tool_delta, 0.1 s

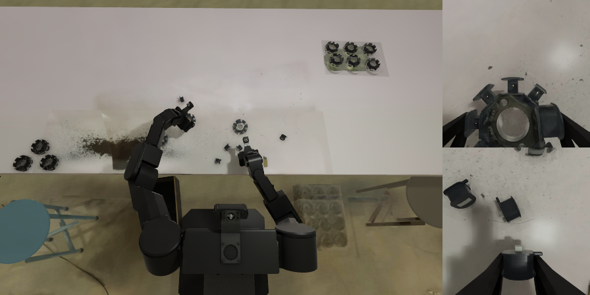R 132 1136 359, -12 89 45, 97 1 23, 29. L -176 1122 552, 35 88 33, 67 1 -74, 84. Camera 1194, 1 94 33, 100 -1 0

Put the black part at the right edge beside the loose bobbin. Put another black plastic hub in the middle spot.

R505545488499502495471 L521530505499502500460
